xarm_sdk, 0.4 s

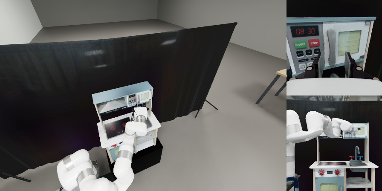R 516 230 324, 34 94 0, 94 -34 0, 42. Camera 233 -501 1063, 30 71 -64, 92 -40 0
arm.set_servo_cartesian([516.1, 229.8, 323.6, -40.8, -89.7, -69.3])
arm.set_gripper_position(398)

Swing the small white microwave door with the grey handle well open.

arm.set_servo_cartesian([518.0, 240.1, 323.6, -36.0, -89.7, -74.0])
arm.set_gripper_position(379)
